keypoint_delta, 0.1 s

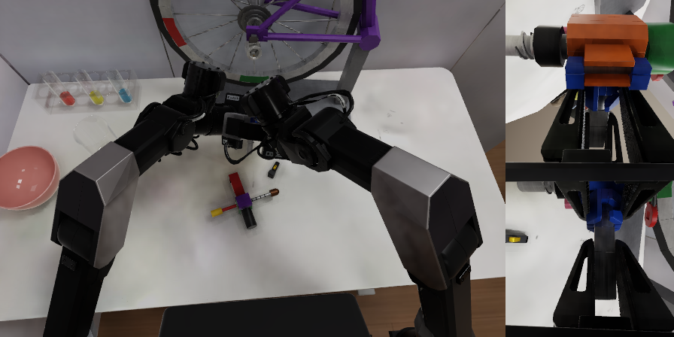R 39 558 358, -13 76 64, 14 -63 77, 16. L 15 583 382, 73 58 36, 11 -62 77, 30. Camera 696, 0 91 42, 100 0 0

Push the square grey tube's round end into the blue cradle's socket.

R502499496503489515497508490 L501501500497518475503481522
